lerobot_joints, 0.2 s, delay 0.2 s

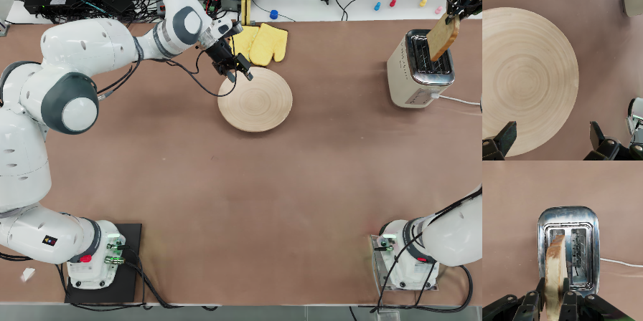R joints 22 19 -39 -89 12 105 -12, 643 -643 341, 2 -2 -100, -7 -100 1, 21. L joints -21 40 -15 -83 -36 120 17, 541 22 179, -31 -56 -76, -37 -67 65, 85. Camera -83 13 1041, 35 2 -94, 0 -100 -2
{"right_j1.pos": 21.8, "right_j2.pos": 18.5, "right_j3.pos": -38.9, "right_j4.pos": -89.1, "right_j5.pos": 12.3, "right_j6.pos": 105.5, "right_j7.pos": -12.3, "right_grip.pos": 24, "left_j1.pos": -21.2, "left_j2.pos": 40.2, "left_j3.pos": -15.2, "left_j4.pos": -82.6, "left_j5.pos": -36.0, "left_j6.pos": 120.5, "left_j7.pos": 16.7, "left_grip.pos": 100}

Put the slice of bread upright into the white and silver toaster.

{"right_j1.pos": 22.0, "right_j2.pos": 18.8, "right_j3.pos": -38.6, "right_j4.pos": -91.5, "right_j5.pos": 13.3, "right_j6.pos": 108.1, "right_j7.pos": -12.7, "right_grip.pos": 23, "left_j1.pos": -21.2, "left_j2.pos": 40.2, "left_j3.pos": -15.2, "left_j4.pos": -82.6, "left_j5.pos": -36.0, "left_j6.pos": 120.5, "left_j7.pos": 16.7, "left_grip.pos": 100}
